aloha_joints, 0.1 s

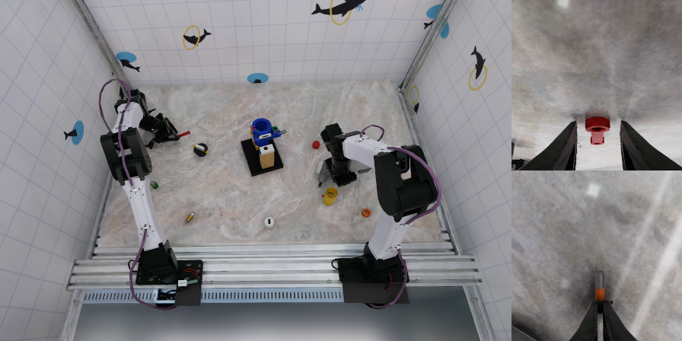R joints 17 104 62 -47 10 88, 304 -249 15, 6 -16 -98, -95 -31 -1, 5. L joints 14 146 124 -62 30 -101, 516 356 15, 21 -45 -87, 91 41 1, 30. Camera -174 2 945, 49 4 -87, 0 -100 -4
[0.246, 2.554, 2.166, -1.087, 0.520, -1.758, 0.32, 0.299, 1.822, 1.075, -0.816, 0.173, 1.530, 0.05]

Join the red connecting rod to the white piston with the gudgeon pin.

[0.246, 2.554, 2.166, -1.085, 0.520, -1.759, 0.31, 0.299, 1.822, 1.075, -0.816, 0.173, 1.530, 0.00]
